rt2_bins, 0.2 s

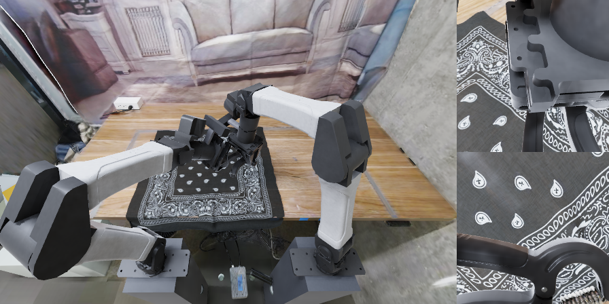R 288 -52 119, 7 9 -99, 75 -66 0, 18. L 289 54 116, 52 -62 -59, -76 -65 1, 37. Camera -144 25 618, 69 1 -72, 0 -100 -2

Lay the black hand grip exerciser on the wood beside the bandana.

0 128 128 128 128 128 128 255 129 127 130 128 127 126 255
